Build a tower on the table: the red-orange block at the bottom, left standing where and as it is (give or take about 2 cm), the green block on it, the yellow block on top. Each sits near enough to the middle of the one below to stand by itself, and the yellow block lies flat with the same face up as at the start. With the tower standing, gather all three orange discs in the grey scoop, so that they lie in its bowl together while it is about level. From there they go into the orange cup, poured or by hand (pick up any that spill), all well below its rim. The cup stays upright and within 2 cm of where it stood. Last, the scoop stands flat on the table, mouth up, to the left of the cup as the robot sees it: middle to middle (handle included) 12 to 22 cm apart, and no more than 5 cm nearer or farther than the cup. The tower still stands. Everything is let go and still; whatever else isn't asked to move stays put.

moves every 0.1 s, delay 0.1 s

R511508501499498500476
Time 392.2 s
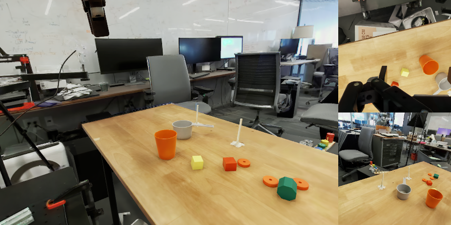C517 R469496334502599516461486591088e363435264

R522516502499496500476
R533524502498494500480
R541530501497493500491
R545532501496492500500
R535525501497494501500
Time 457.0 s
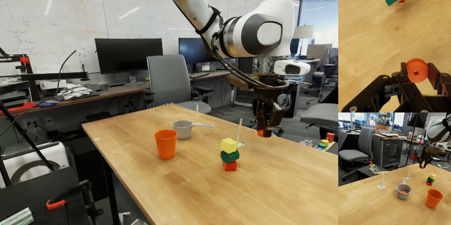C517 R569559379501600501499499600036e466449332

R484478545499503502490
R475488542499503502490
R479494528
R475494524
R471493522499502502490
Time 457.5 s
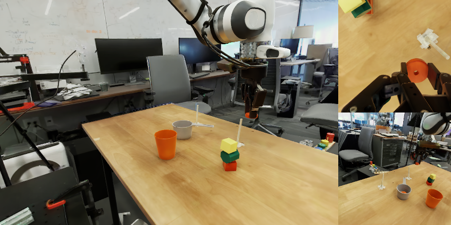C517 R562554394501600500502500600036e463449336

R464492524499503502490
R468492518
R464493518
R462495518500502501490
R457496520500503501490
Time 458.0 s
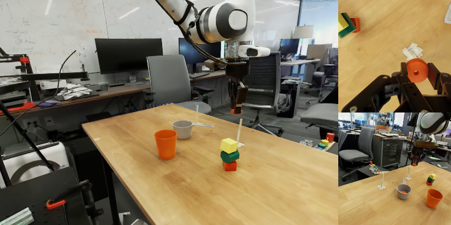C517 R552553403500600499505501600036e459446338

R466497516
R464498517
R463499518501502501490
R459501521
R466500517
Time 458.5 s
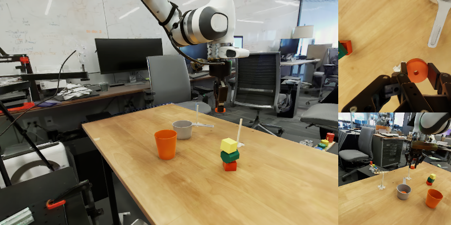C517 R539553411500600499508501600036e453443340

R464501518501502501490
R463502518
R459504521501503501490
R467502516
R465504517
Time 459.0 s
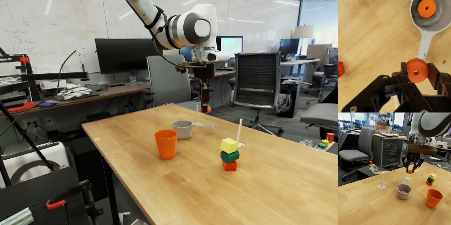C517 R527556418500600499511501599036e448441342

R464506517501502500490
R465507516
R465511516
R468512515501501501490
R473512512
